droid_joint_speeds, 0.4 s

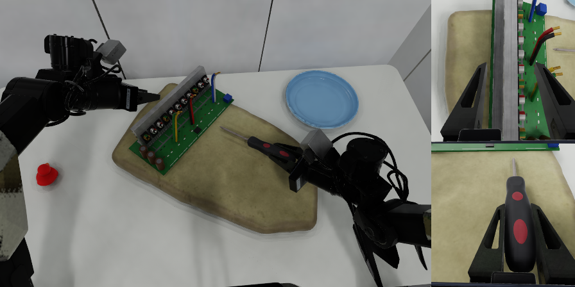R joints 18 95 -24 -51 27 -10, 326 -143 106, 66 69 -31, 73 -69 2, 27. L joints -13 122 -106 29 -35 2, 468 125 145, 42 -69 -60, -60 -70 39, 49. Camera 62 6 646, 48 -4 -88, -7 -100 0

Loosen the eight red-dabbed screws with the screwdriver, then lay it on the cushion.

[-0.04, 0.24, 0.31, -0.54, 0.04, -0.03, 0.77, 0.01, -0.01, -0.01, 0.00, -0.02, 0.00, 0.49]
